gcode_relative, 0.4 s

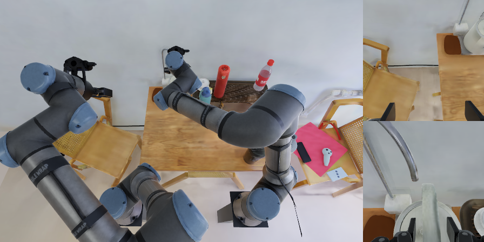R 697 49 223, 57 -1 -82, -1 -100 0, 43. L 378 353 431, 49 -2 -87, -2 -100 2, 88. Camera -85 1 1039, 49 3 -87, 1 -100 -3

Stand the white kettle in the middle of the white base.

T1 G91 G1 X-58.1 Y0.9 Z44.5 A0.0 B0.0 C0.0 S42.2
